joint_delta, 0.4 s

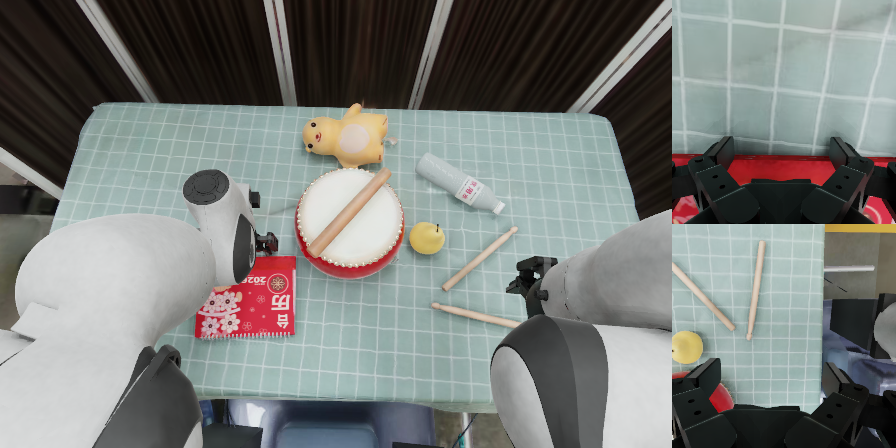R joints 0 -40 0 -154 -1 113 46, 328 -252 306, -3 -1 -100, -100 1 3, 85. L joints -28 25 20 -139 -22 159 -40, 476 218 11, -2 2 -100, 11 -99 -2, 84. Camera 248 -5 844, 35 3 -93, 9 -100 0

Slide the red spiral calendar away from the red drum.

L495431466374480579548501
